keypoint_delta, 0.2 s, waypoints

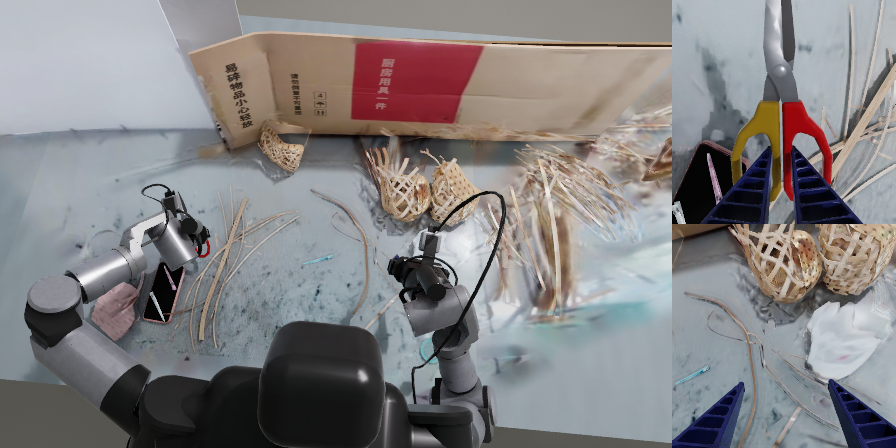R 200 1112 340, -2 76 65, 98 14 -13, 73. L -379 1227 432, -14 92 38, 95 2 30, 18. Camera 1324, 1 93 36, 100 -1 0

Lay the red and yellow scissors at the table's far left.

R486494495536520478469514474 L476504522479496503514497512
